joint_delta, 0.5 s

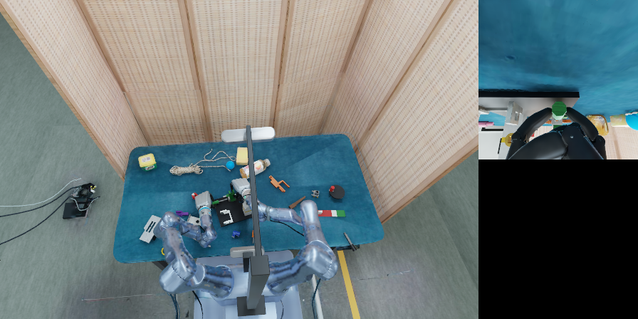R joints 64 -114 43 -72 -9 48 -75, 463 45 65, -17 67 -73, 97 24 -1, 15, tips -28 101 105, -50 113 131, -52 87 95, -55 85 65, -70 83 53. L joints -59 -105 -9 -85 9 81 24, 434 152 27, 21 -67 -71, 96 29 1, 16, tips 19 102 110, 43 112 135, 38 76 82, 48 74 63, 62 70 51. Camera -181 36 1406, 54 -2 -84, -6 -100 -1

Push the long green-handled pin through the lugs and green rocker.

R500500500500500500500485t500500500i500499500 L491491493508493501506484t500500501i500499500l500500500
